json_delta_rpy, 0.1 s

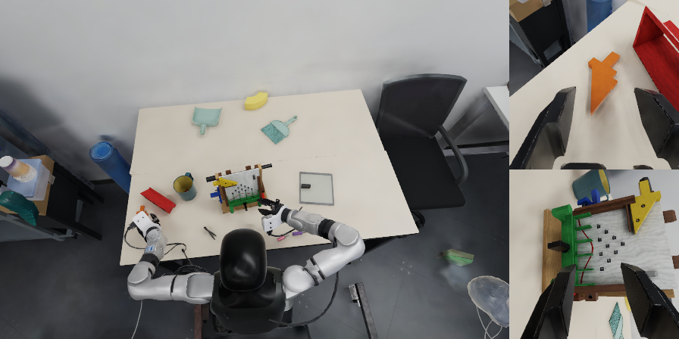R 287 -43 155, 50 78 -37, 53 6 84, 40. L 289 429 45, 66 56 -50, 65 -76 0, 52. Camera -85 -32 1110, 48 0 -88, -3 -100 -2

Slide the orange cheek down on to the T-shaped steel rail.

{"right": {"grip": 0.46}, "left": {"position": {"x": 3.9, "y": 3.8, "z": -4.6}, "grip": 0.63}}
